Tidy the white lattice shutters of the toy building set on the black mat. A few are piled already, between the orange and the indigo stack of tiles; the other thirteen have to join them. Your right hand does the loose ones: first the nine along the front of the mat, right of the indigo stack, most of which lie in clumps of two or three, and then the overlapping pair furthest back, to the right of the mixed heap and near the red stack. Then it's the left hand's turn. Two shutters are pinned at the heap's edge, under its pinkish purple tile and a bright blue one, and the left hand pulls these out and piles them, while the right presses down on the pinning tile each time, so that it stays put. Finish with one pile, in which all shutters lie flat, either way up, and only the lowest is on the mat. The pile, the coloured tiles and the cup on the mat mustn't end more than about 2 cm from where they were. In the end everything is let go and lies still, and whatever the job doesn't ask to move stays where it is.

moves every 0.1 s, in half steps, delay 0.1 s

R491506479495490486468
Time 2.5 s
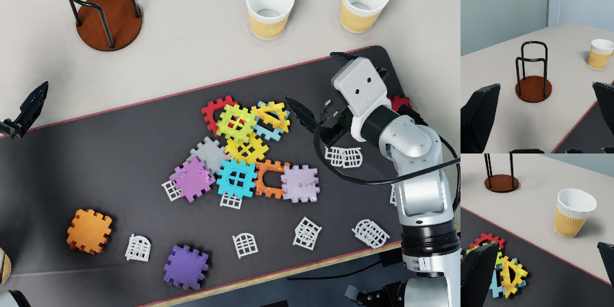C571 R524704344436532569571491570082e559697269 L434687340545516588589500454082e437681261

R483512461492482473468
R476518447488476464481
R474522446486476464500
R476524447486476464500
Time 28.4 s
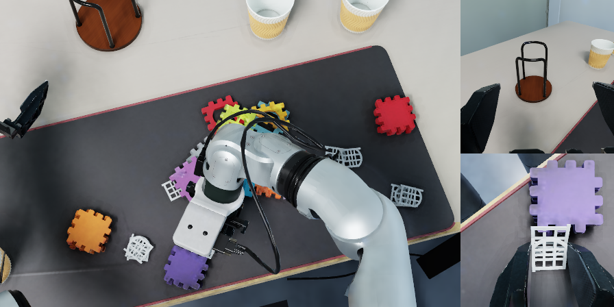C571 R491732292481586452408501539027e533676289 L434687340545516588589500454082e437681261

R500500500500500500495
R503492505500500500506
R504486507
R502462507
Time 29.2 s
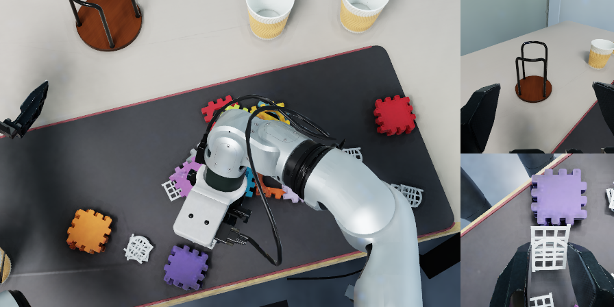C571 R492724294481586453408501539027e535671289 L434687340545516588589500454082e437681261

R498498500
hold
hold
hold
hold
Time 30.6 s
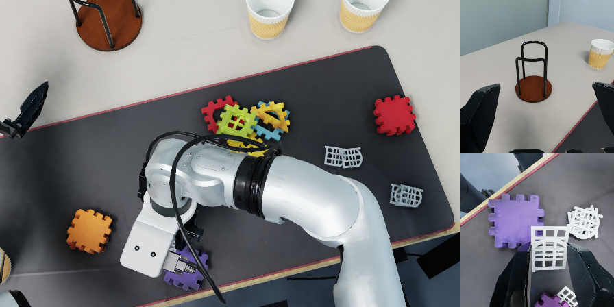C571 R476723291492597476406500534027e522665288 L434687340545516588589500454082e437681261

R470504511527500490500
R470504513528500488500
R471502509525498490500
R484512517522502493500
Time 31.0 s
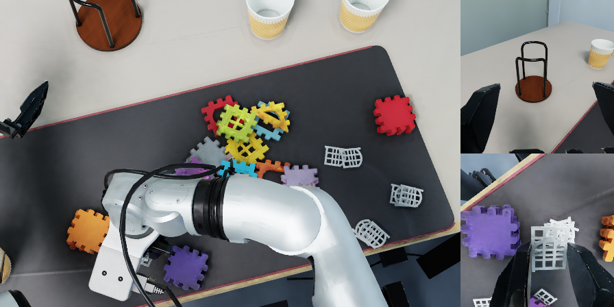C571 R470723289497599488405501532027e515664285 L434687340545516588589500454082e437681261

R492518517520502495500
R490520514518500494500
R496514516514500495500
R501514515509500498500
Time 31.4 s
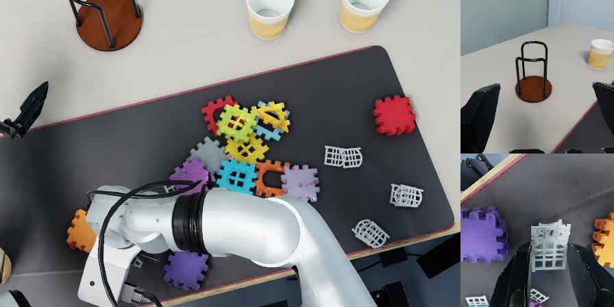C571 R467726290500600497405501532027e510665283 L434687340545516588589500454082e437681261

R503516513506500499500
R502520509
R502516511
R502514511
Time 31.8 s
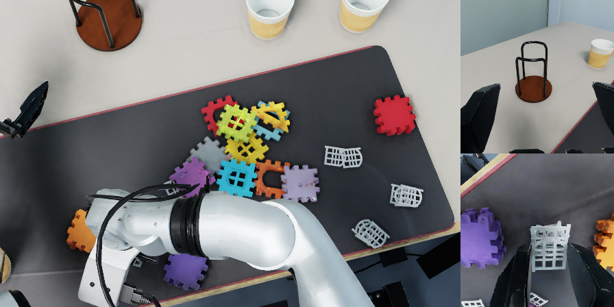C571 R468728290500600497406501533027e510666282 L434687340545516588589500454082e437681261

R503514511
R504512509504500499514
R504508507505498497511
R502506507505498497506
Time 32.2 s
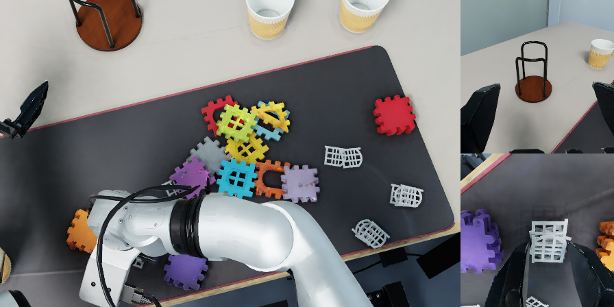C571 R468730291500600497406501533037e509667282 L434687340545516588589500454082e437681261

R502504509
R502504509
R504504507
R503504505
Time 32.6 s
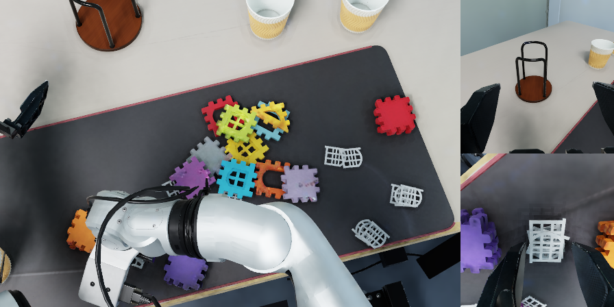C571 R467730291500600499406501533037e509667282 L434687340545516588589500454082e437681261

R501502502
hold
hold
hold
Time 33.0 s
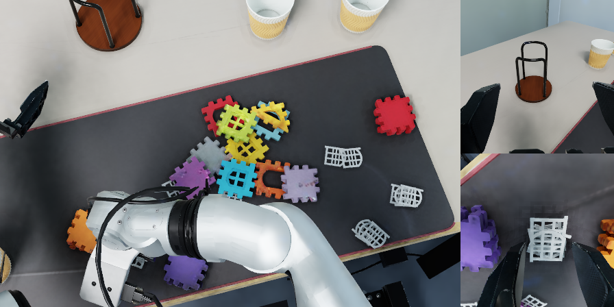C571 R468730292501600500405501533037e509667282 L434687340545516588589500454082e437681261

R500488500
R500476500
R512462501500502502521
R525454500500504502521
R550468498498508501511
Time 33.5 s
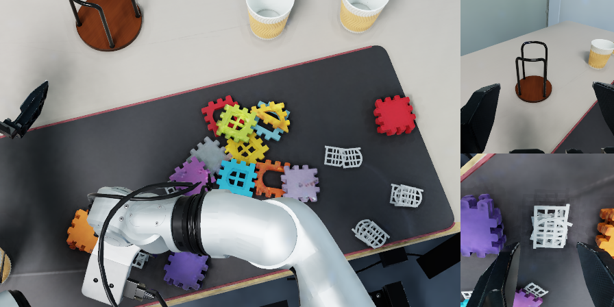C571 R471725294501600502406500534056e513664284 L434687340545516588589500454082e437681261

R564484491496508501500
R560494492496508501500
R562498492498508501500
R567498496500510502500
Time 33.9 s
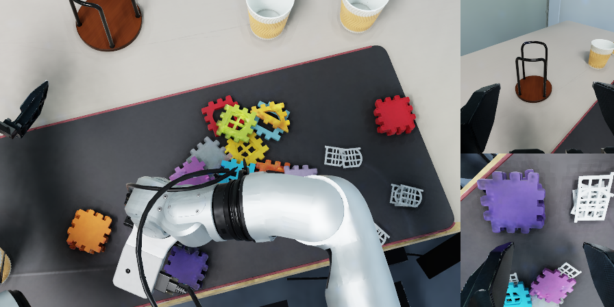C571 R482723294501600500408501539057e523659288 L434687340545516588589500454082e437681261

R577496496500510502500
R551498492
R553498492498506500500
R560498498498508500500
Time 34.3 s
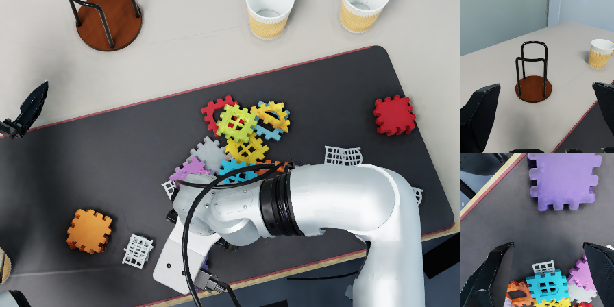C571 R493723295501600500410501544057e533657289 L434687340545516588589500454082e437681261

R578496502500512500500
R552498498500506502500e555500493
R552500496500504502500e556502489
R559498502501506502500
